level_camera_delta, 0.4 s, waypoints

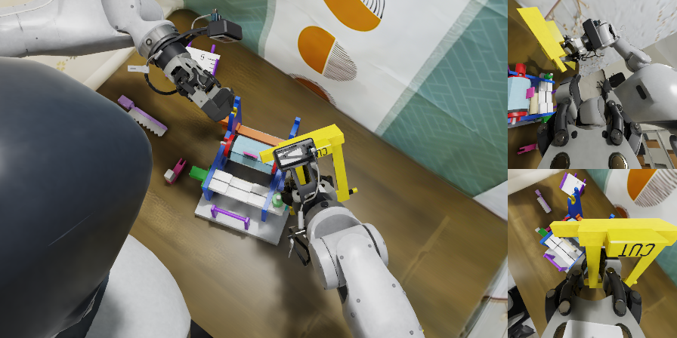R 81 891 310, -24 61 76, 94 -4 33, 21. L -60 775 383, 65 6 -76, -37 -85 -38, 35. Camera 1105, 0 94 33, 100 0 0

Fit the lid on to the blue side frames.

R461472486523472495479 L498504445482511490499
